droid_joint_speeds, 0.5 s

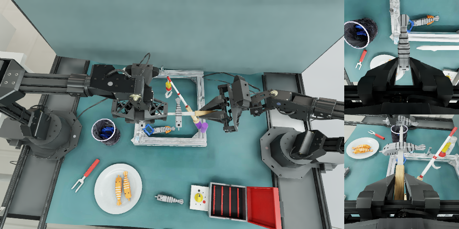R joints -28 -23 55 -81 -34 63, 66 -106 212, -12 91 -40, 99 13 1, 15. L joints 4 7 -5 1 92 -90, 23 87 229, 0 9 -100, 5 -99 -9, 20. Camera -175 -21 802, 36 2 -93, 7 -100 1

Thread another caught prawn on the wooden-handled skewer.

[0.00, 0.00, 0.00, 0.00, 0.00, 0.00, 1.00, 0.00, 0.01, -0.01, 0.00, -0.02, 0.01, 0.93]
